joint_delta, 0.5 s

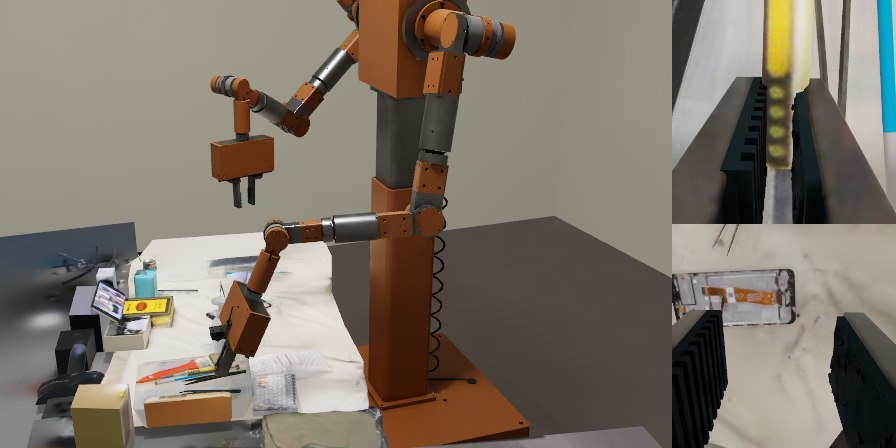R joints 139 -104 -118 -70 13 118 106, 422 -39 270, 1 0 -100, -94 -34 -1, 31. L joints -102 -80 104 -78 -6 63 -13, 574 446 85, 42 1 -91, 1 -100 0, 6. Torso joints 222. Base. Camera 771 1803 887, -29 -89 -34, -95 31 0

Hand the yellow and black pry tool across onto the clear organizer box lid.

R500500500500500500500501 L500499501511501487500494 B500500500
